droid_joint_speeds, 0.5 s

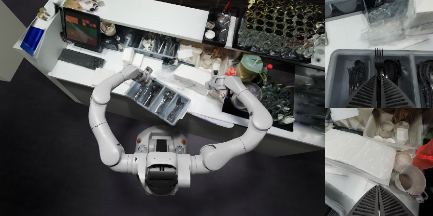R joints 47 -67 -125 -97 134 -46 -38, 608 -349 213, 42 0 -91, -1 -100 -1, 0. L joints -34 30 122 -74 -118 48 7, 657 102 145, 32 -21 -93, -53 -85 1, 6. Camera -49 8 1393, 37 -1 -93, 2 -100 1

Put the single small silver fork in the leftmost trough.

[0.00, 0.00, 0.00, 0.00, 0.00, 0.00, 0.00, 1.00, -0.05, 0.28, 0.10, -0.11, 0.35, -0.13, -0.30, 1.00]
